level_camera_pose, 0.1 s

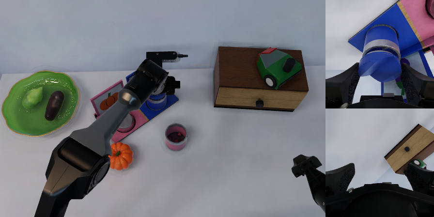R 325 660 193, 9 75 66, -64 -47 61, 98. L -37 763 505, 1 90 43, -100 1 1, 64. Camera 855, -2 87 49, 100 2 0
R581665298509575566436453561098 L491691376501590543400501501064

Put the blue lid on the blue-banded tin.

R581665298509575566436453561099 L490691376501590543400500500047
